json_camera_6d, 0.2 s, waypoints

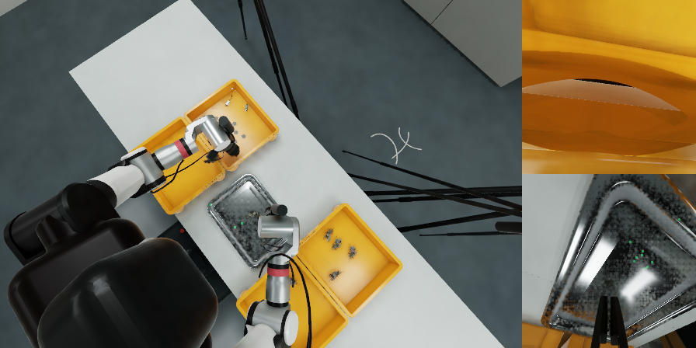R 15 191 944, 0 18 98, -35 92 -17, 3. L -142 -116 1042, -6 25 97, -76 -64 12, 19. Camera 1019, 0 -18 -98
{"right": {"position": [0.015, 0.191, 0.944], "rotation": [0.937, 0.344, -0.067, -0.350, 0.921, -0.172], "gripper": 0.003}, "left": {"position": [-0.142, -0.116, 1.042], "rotation": [-0.647, 0.728, -0.226, -0.760, -0.638, 0.120], "gripper": 0.019}}

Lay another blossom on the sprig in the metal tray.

{"right": {"position": [0.016, 0.191, 0.944], "rotation": [0.937, 0.341, -0.071, -0.349, 0.922, -0.170], "gripper": 0.000}, "left": {"position": [-0.142, -0.116, 1.034], "rotation": [-0.643, 0.730, -0.231, -0.763, -0.635, 0.121], "gripper": 0.013}}
